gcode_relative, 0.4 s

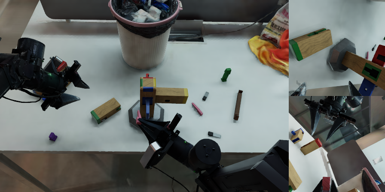R 296 26 175, 51 85 13, 39 -36 85, 7. L 392 218 168, 36 -52 -78, 47 -62 63, 46. Camera -2 12 716, 58 2 -81, 6 -100 2

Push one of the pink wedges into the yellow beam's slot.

T1 G91 G1 X-25.1 Y-48.9 Z-10.2 A-7.6 B-7.2 C0.3 S0.0
T2 G91 G1 X-6.3 Y-24.1 Z22.1 A11.1 B-5.5 C-1.7 S71.5
